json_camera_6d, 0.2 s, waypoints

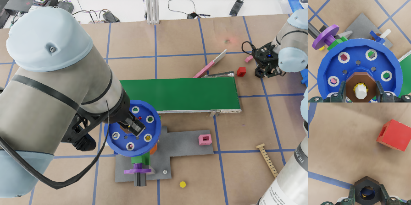R 485 -138 903, 5 40 91, -35 -85 39, 38. L -63 50 488, 16 38 91, -74 -56 37, 46. Camera 807, -5 -40 -91
{"right": {"position": [0.485, -0.138, 0.903], "rotation": [-0.935, 0.342, -0.098, -0.352, -0.850, 0.392], "gripper": 0.038}, "left": {"position": [-0.063, 0.050, 0.488], "rotation": [-0.654, 0.732, -0.193, -0.739, -0.563, 0.370], "gripper": 0.046}}

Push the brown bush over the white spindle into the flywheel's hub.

{"right": {"position": [0.484, -0.138, 0.903], "rotation": [-0.935, 0.340, -0.098, -0.351, -0.850, 0.393], "gripper": 0.000}, "left": {"position": [-0.062, 0.055, 0.499], "rotation": [-0.654, 0.731, -0.195, -0.739, -0.563, 0.369], "gripper": 0.006}}
